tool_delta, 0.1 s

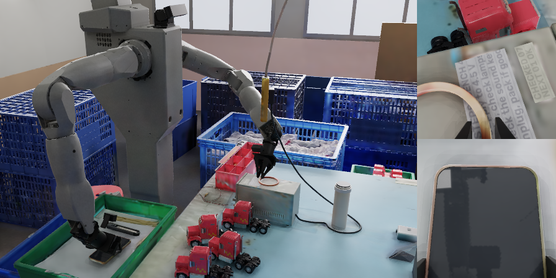R -364 935 1383, 27 76 59, 90 1 -43, 79. L 223 790 1707, -31 72 -62, -82 13 56, 16. Camera 962, 0 34 94, 100 0 0

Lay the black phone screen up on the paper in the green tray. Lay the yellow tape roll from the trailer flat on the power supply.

R500501500500500500511 L500500500500500500516
